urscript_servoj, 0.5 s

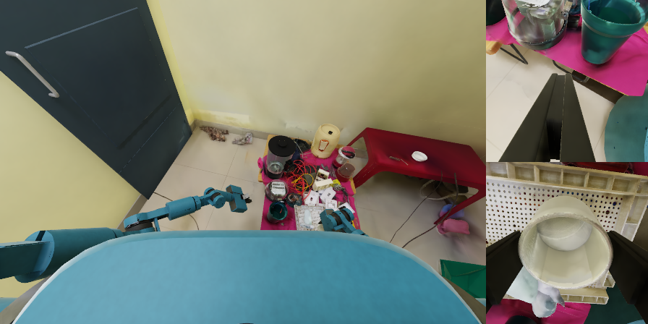R joints 101 -83 67 62 7 -68 -73, 319 -459 99, 6 -5 -100, -100 -5 -5, 61. L joints -107 -99 153 -48 -38 26 36, 457 -32 176, 19 -64 -74, -96 -27 -1, 0. Torso joints 137. Base. Camera 64 2 1095, 60 0 -80, 0 -100 0
servoj([1.7622, -1.4494, 1.1658, 1.0883, 0.1253, -1.1887, -1.2802]) # right
rq_move(40) # right
servoj([-1.8760, -1.7300, 2.6782, -0.8387, -0.6610, 0.4534, 0.6202]) # left
rq_move(255) # left
set_torso([0.137])
set_base([0.000, 0.000, 0.0000])

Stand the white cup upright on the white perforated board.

servoj([1.7661, -1.4656, 1.1638, 1.0050, 0.1128, -1.1140, -1.2745]) # right
rq_move(61) # right
set_base([0.000, 0.000, -0.0001])
